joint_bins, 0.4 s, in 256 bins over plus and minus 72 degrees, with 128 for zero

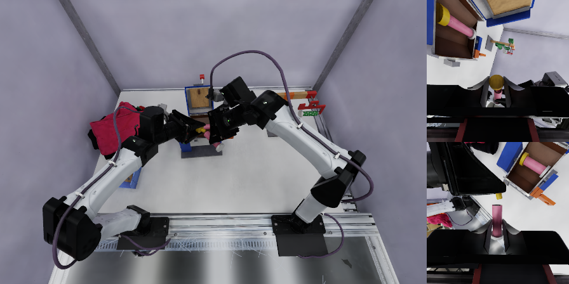R joints 44 97 105 -62 -17 17, 245 17 275, 20 61 -76, 58 -71 -41, 23. L joints -24 69 53 -10 20 -80, 305 70 262, 63 -66 -41, 28 -30 91, 34. Camera -114 14 860, 51 1 -86, -1 -100 -2

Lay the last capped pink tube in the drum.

128 128 128 128 128 128 0 133 135 134 124 146 134 0
